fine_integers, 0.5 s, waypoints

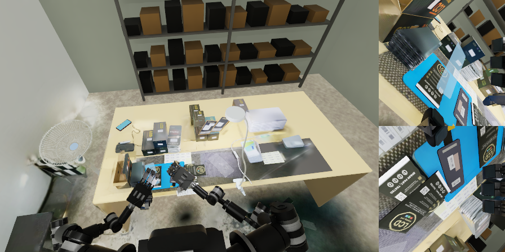R 492 16 94, 40 -15 -91, -92 -13 -38, 92, tips -110 -50 140, -143 -153 135, -118 -174 135, -93 -193 129. L 437 216 127, 61 5 -79, 79 -3 61, 110, tips -109 44 143, -155 168 131, -131 190 130, -104 209 123. Camera -127 -38 1317, 68 -4 -73, -10 -99 -3
49214,1598,9366,-21714,19594,-6088,9190,-10968,-5043,14014,-14328,-15290,13493,-11814,-17363,13543,-9263,-19256,12855,43686,21643,12660,18748,18475,6935,11033,-10891,4399,14331,-15508,16754,13094,-13088,19047,13047,-10418,20882,12263

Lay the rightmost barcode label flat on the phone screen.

45236,-1710,11672,-21762,19719,-6065,10989,-10963,-4378,14311,-15673,-16805,13075,-13221,-19056,13041,-10461,-20803,12401,43698,21642,12671,18731,18473,6919,10954,-10889,4403,14329,-15497,16743,13100,-13157,19127,13005,-10403,20864,12272
